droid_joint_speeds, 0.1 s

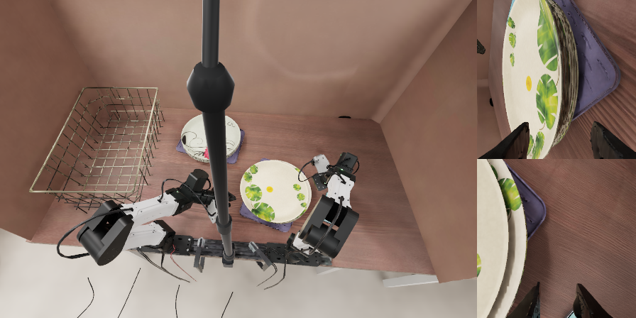R joints -28 80 49 -32 -16 -54, 306 -362 110, 51 3 -86, 41 -89 22, 20. L joints -36 65 18 4 37 105, 169 7 103, 16 -83 -53, -32 47 -82, 43. Camera -180 -30 964, 54 2 -84, 8 -100 2

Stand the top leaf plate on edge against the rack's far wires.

[0.03, 0.00, -0.01, 0.01, 0.00, 0.00, 0.79, 0.01, 0.00, 0.02, -0.03, 0.01, 0.01, 0.56]
